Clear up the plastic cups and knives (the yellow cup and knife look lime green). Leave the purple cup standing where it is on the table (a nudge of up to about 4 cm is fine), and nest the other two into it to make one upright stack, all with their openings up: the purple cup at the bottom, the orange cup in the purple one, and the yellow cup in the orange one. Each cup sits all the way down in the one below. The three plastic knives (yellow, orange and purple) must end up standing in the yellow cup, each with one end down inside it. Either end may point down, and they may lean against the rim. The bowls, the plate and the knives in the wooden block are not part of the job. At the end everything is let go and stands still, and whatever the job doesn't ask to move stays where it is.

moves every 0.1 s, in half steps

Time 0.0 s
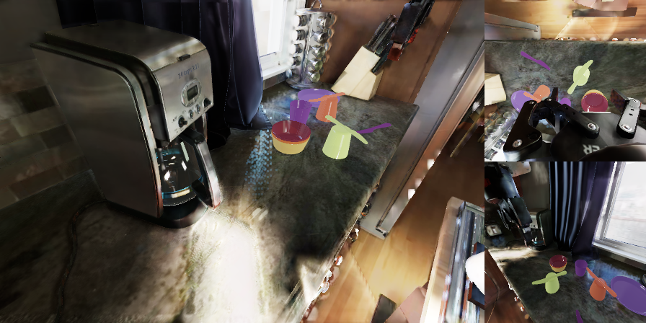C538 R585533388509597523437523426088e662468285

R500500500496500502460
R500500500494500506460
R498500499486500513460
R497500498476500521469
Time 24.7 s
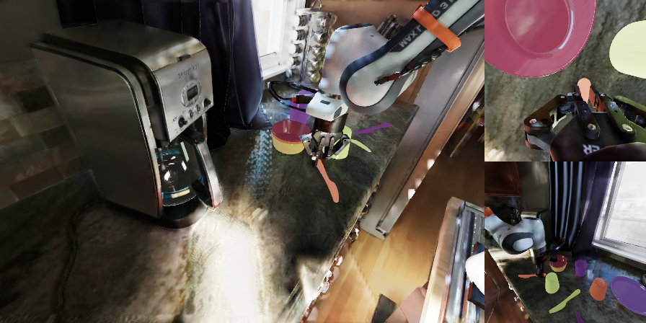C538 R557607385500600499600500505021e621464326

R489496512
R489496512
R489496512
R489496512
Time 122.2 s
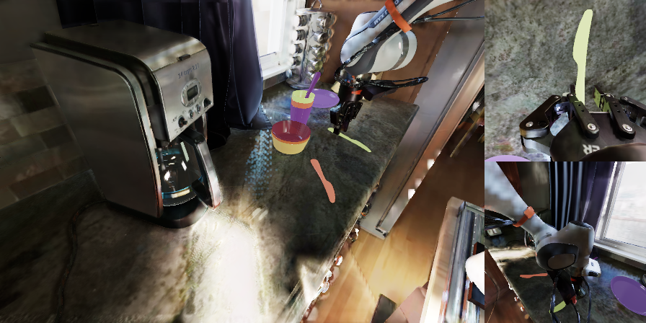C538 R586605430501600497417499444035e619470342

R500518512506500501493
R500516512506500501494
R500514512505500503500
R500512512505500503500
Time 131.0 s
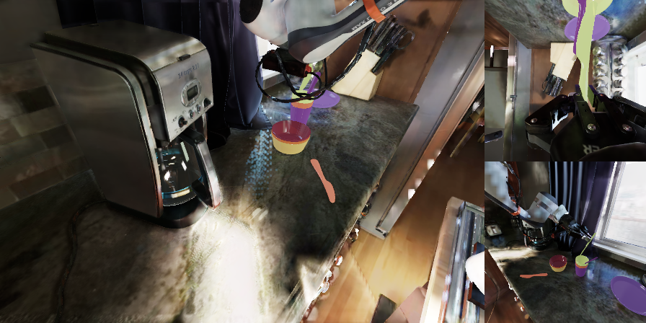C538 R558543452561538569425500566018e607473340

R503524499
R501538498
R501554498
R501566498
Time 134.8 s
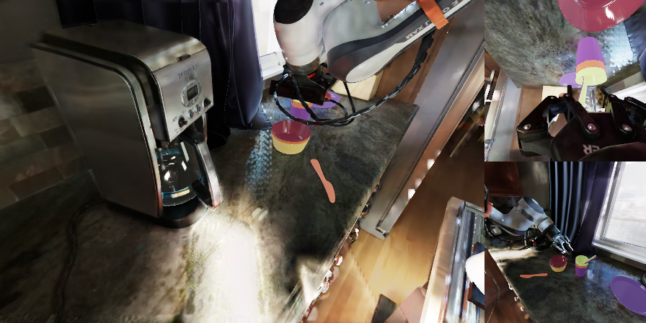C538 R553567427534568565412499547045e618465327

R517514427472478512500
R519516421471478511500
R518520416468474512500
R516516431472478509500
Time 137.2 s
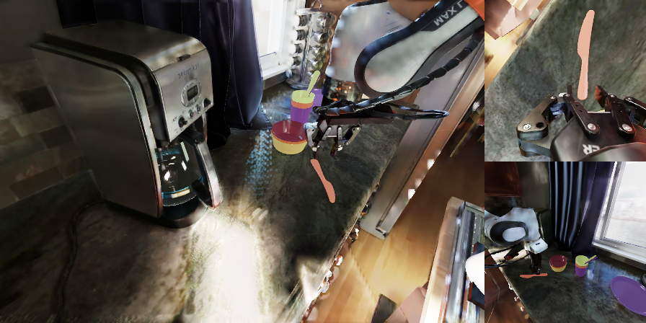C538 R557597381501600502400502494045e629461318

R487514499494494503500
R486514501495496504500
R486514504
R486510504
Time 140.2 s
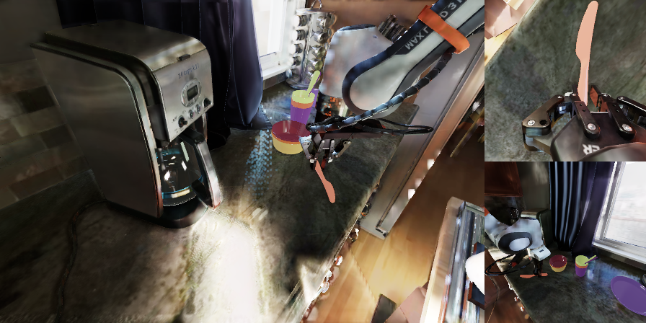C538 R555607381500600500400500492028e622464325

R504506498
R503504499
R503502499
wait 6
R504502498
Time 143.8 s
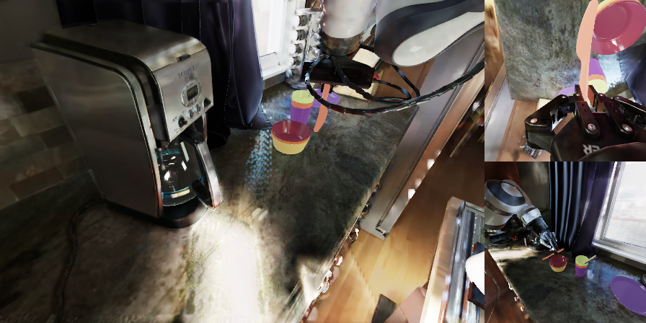C538 R559559413522578558406500535018e632461309

R486434621540534482490
R482442616538532482490
R480456599531528486490
R480458599530526487490
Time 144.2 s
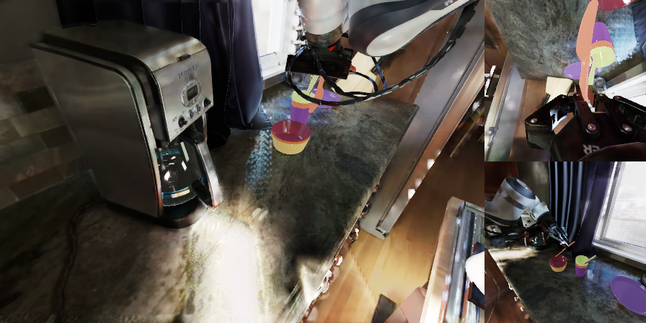C538 R560550426537565566412502547018e626462317

R481458602531526486490
R483460594529524486490
R483464591529524486490
R481470586526522487490
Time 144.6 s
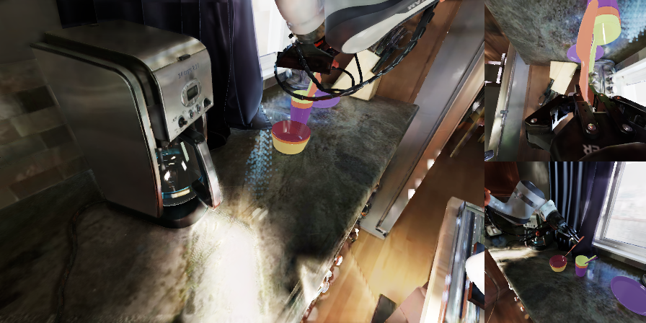C538 R560545437548554569417502556018e619464326

R481472579525520489490
R479478569522518490490
R479484553517514494490
R480488546517512494490
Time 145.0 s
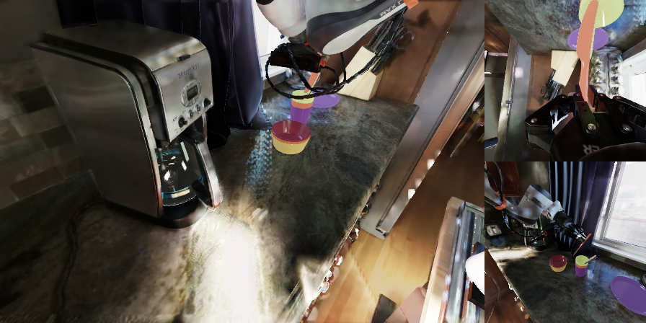C538 R560542445555546570421503561018e614468333

R483488541515510495490
R487490539515510495490
R487490539515510495490
R488492537515510495490
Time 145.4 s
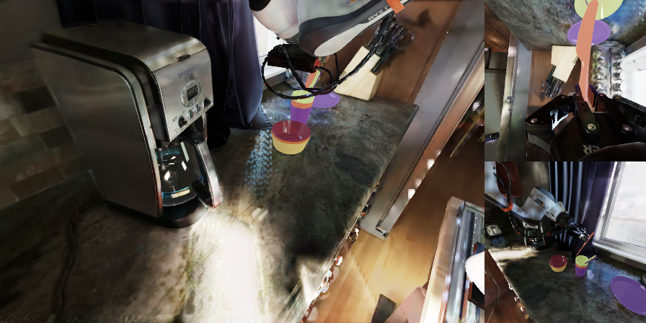C538 R560542449559542569423503563018e612470337

R488498530514508496490
R486504524512506500490
R487504518510506499490
R488502516509506500490
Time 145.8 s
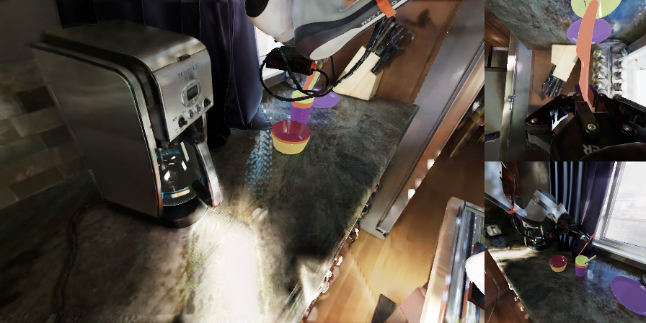C538 R559543450560540569424503564018e610471339

R488498516509504500490
R491494516509504500490
R491494516509504500490
R491494516509504500490
R491494516509504500490
R491494516509504500490
R491494516509504500490
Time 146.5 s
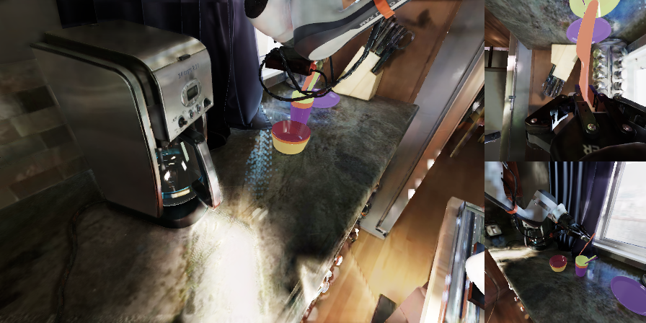C538 R559543451560540569424502565018e610472339

R490496513507504499490
R492500509505502499490
R495500504
hold
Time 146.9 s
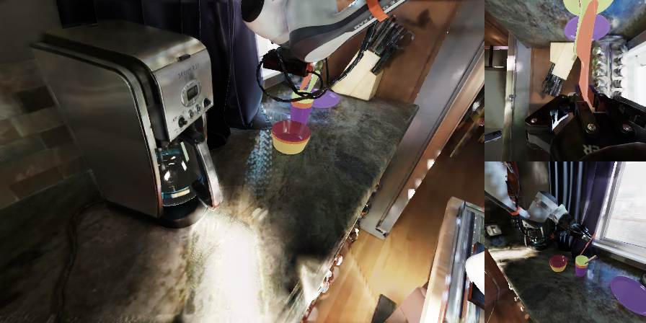C538 R558543452561538570425501566018e608473341

hold
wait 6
R501506498499500502490
R504510498
R504530498496500502490
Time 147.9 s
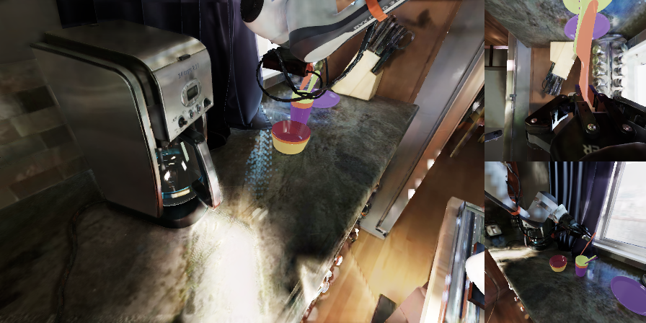C538 R558543452561537570425500566018e608473341

R505550496
R503570495
R502576497
R499568497
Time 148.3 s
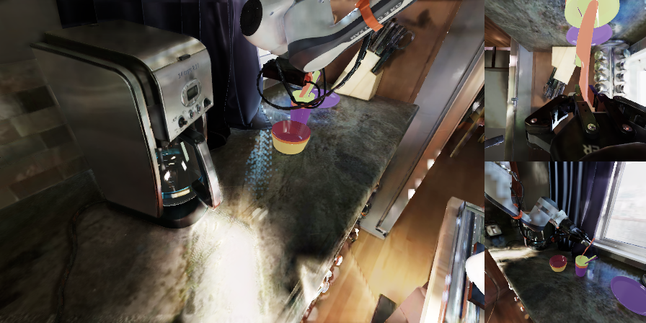C538 R559549451562538568426501567018e607474343

R498558499
R497546501498496503490
R497540501497496505490
R497534501497496505490
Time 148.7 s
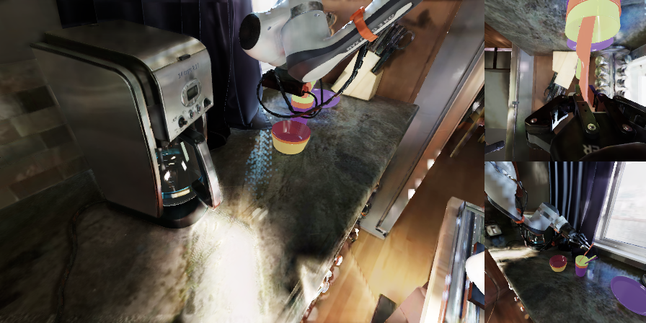C538 R559556451563538568426501568018e605477345

R497532501498494503490
R497530501498494503490
R497526501498494503490
R497524501498494503490
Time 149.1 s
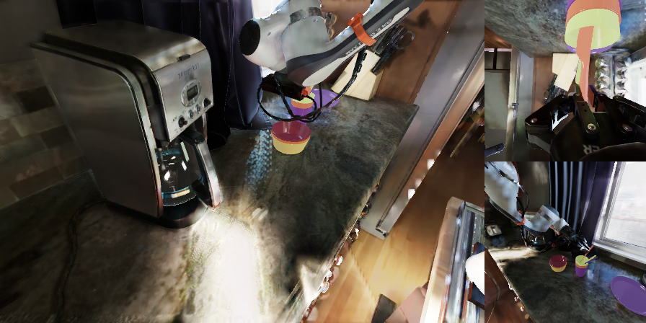C538 R559559451563538568426501568018e604477346

R497524501498494503490
R497522501498496503490
R497520501498496503490
R497516501498496503527
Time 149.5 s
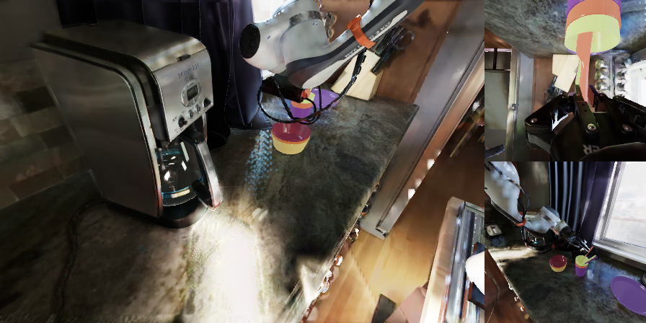C538 R559560451563538568426501568018e604478346

R497512501498494503527
R497510501498494503526
R497510501497494505518
R497512501497496505509
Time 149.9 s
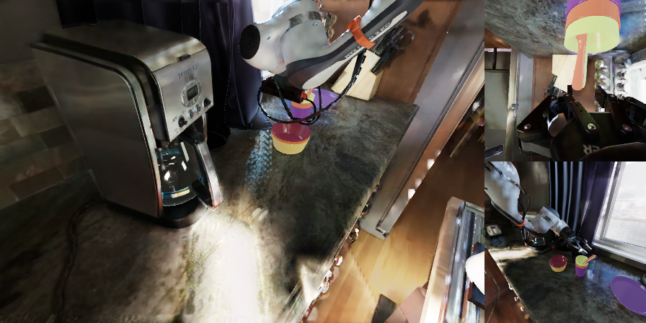C538 R559561451563538568426501568045e604478346

R498512499497496505500
R498510499498496503500
R498510499498496503500
R498510499498496503500
R498510499498496503500
R498510499498496503500
R498510499498496503500
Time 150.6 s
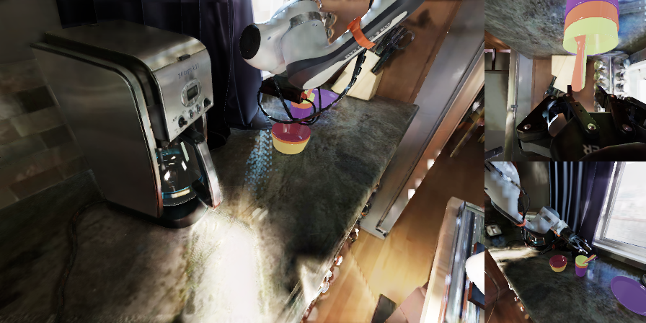C538 R559561452562538568426501567045e604478346

R501508498
hold
hold
hold
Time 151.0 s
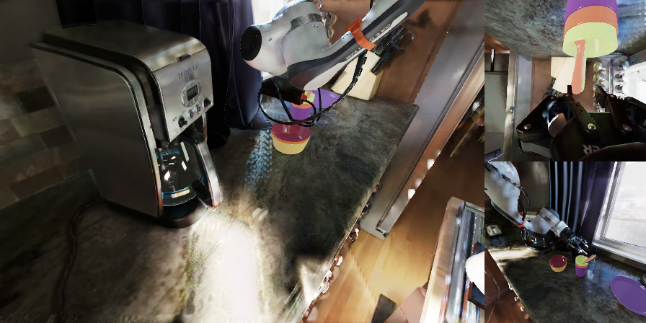C538 R558563452561539569425501567045e604478346

R501496498
R501496498
R503496499
R504496498
R504494498
R504494498
R504494498
R504494498
R504494498
R498486492
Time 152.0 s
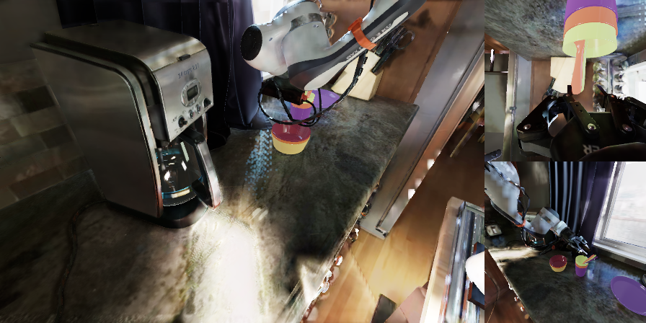C538 R558562451561539569425500566045e604478346

R492478486
R477452471
R466430458
R462416449
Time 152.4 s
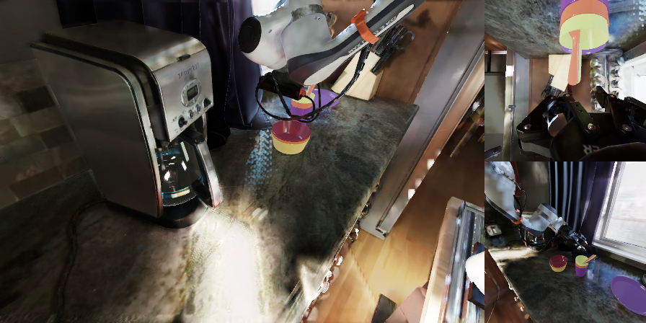C538 R555556449559539571424498565045e605476343

R466410446495502497500
R476426457495504497500
R487446467493506496500
R496472479494506494500
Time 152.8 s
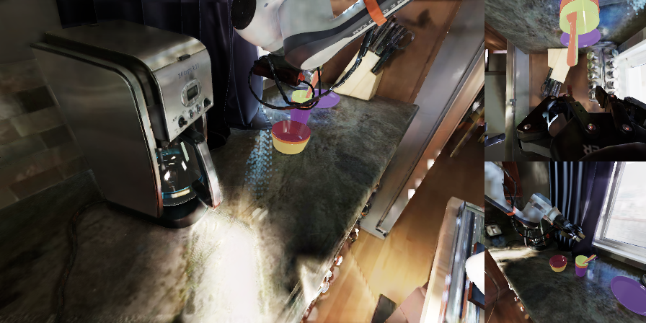C538 R551545444558539572423496564045e606473338

R500490488492506493500
R500500491492506493500
R500502491493506496500
R500502491493506496500
R499502493493506496500
R499502493493506496500
R499502493493506496500
R499502493493506496500
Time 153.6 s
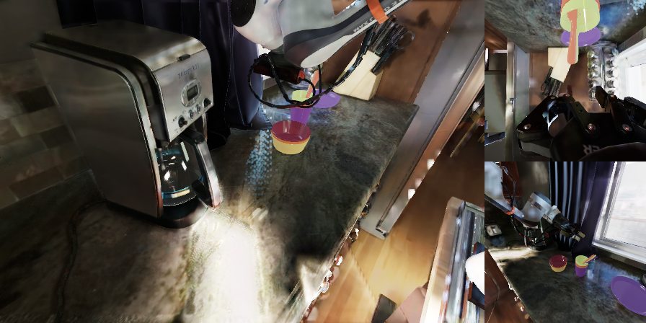C538 R551544443558539572423497564045e607472338

R499502493493506496500
R499500495493506496500
R497502498495504497500
R495504501
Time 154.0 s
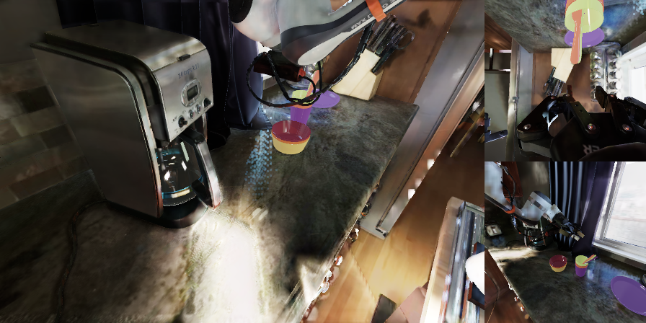C538 R551544442560540570424499565045e606472338

R496506502
R496506502
R496506502
R496504502
R496504502
R497504501
R497504501
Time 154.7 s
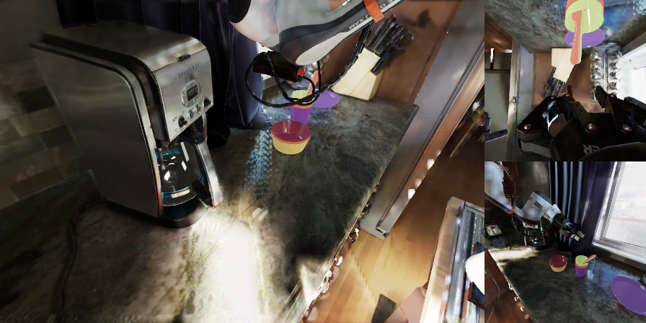C538 R551544442560540569425500566045e606473338

R499504502
hold
hold
hold
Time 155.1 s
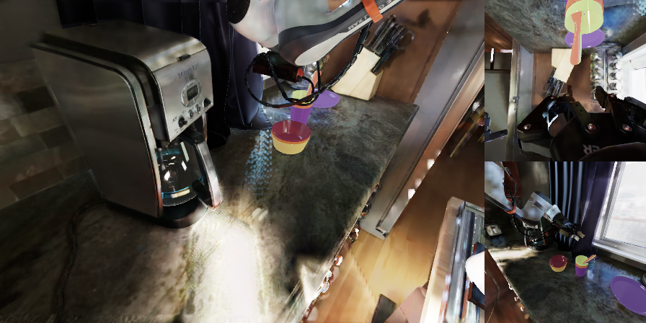C538 R551544442560540569425500566045e606473338

hold
hold
hold
hold
